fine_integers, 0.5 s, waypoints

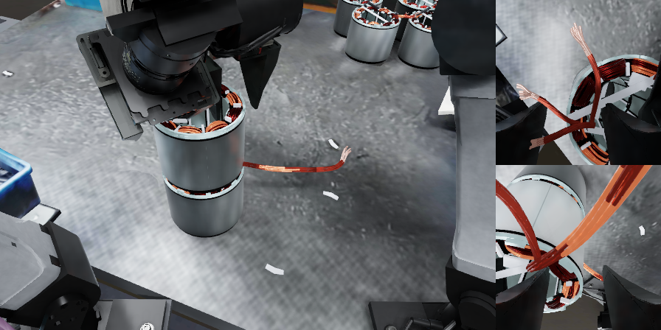R 220 48 184, 3 8 -100, 56 -82 -5, 54. L 173 135 191, 59 36 -72, 55 -84 3, 55. Camera -161 37 456, 70 -2 -71, 0 -100 2
22037,4788,18355,-29351,-9032,-813,5398,17289,13533,19115,-26301,-7977,-10729,5457

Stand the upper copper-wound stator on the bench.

23030,4077,20269,-29638,-8843,-2112,0,17783,13828,19963,-26046,-8154,-11354,0
